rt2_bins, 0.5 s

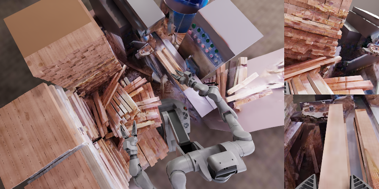R 649 -63 72, 75 34 -57, 37 -93 -6, 45. L 290 465 147, 95 -1 -33, 10 -94 33, 119. Camera 310 341 1208, 18 -5 -98, -24 -97 0

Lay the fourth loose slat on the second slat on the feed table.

0 129 124 119 128 128 128 255 128 128 128 128 128 128 3
